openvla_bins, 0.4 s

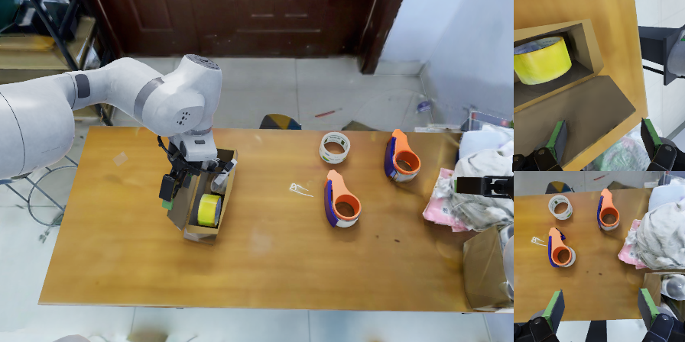R 405 27 630, -1 1 100, 100 4 1, 87. L -194 63 847, -27 78 56, -27 50 -82, 88. Camera 954, 0 -47 -88

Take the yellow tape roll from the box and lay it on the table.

128 128 128 128 128 128 255 145 116 140 153 146 88 255
